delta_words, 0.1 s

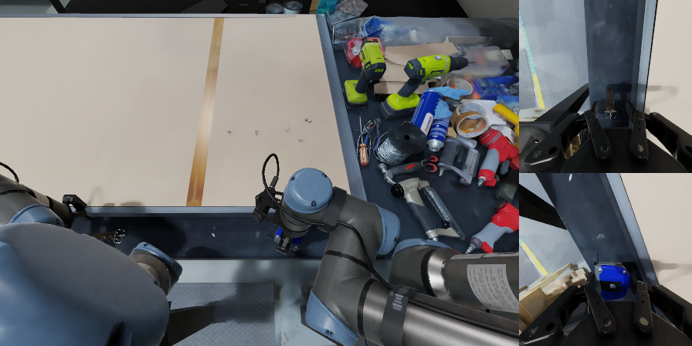R 85 667 158, 0 100 -1, 42 1 91, 63. L -485 662 166, 0 100 0, -1 0 100, 60. Camera 692, 1 89 46, 100 -1 0

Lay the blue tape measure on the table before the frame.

R right 1 down 37 near 1 tipaway 0 close 23 L right 0 tipaway 0 open 1
